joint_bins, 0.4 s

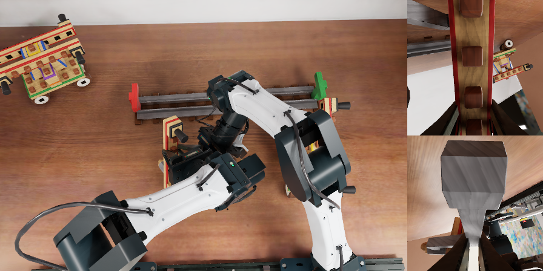R joints 29 130 96 -78 -44 83, 253 29 85, -58 48 -66, -79 -55 29, 11. L joints -58 102 67 -70 -60 96, 269 99 166, 66 57 -50, -46 82 33, 31. Camera 31 29 898, 35 0 -94, -3 -100 -1

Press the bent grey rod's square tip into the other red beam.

127 145 147 104 121 115 0 129 129 128 126 123 126 0
